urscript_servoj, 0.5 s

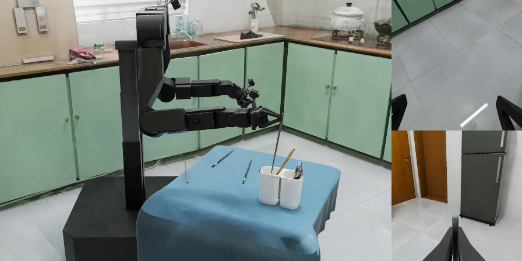R joints -2 25 -5 -92 -22 -21 0, 587 -464 331, 90 -42 12, -43 -91 0, 5. L joints 6 -8 0 86 0 0 -36, 604 268 160, 82 9 -56, 0 -99 -15, 99. Torso joints 115. Base. Camera 260 -2027 856, 2 94 -34, 100 -2 0
servoj([-0.0414, 0.4296, -0.0909, -1.6112, -0.3811, -0.3706, -0.0006]) # right
rq_move(241) # right
servoj([0.0968, -0.1446, -0.0044, 1.5051, -0.0064, -0.0060, -0.6314]) # left
rq_move(3) # left
set_torso([0.115])
set_base([0.000, 0.000, 0.0000])

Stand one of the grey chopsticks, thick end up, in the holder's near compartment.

servoj([-0.0350, 0.3908, -0.0924, -1.4743, -0.3941, -0.3160, -0.1310]) # right
rq_move(255) # right
set_base([0.000, 0.000, -0.0001])
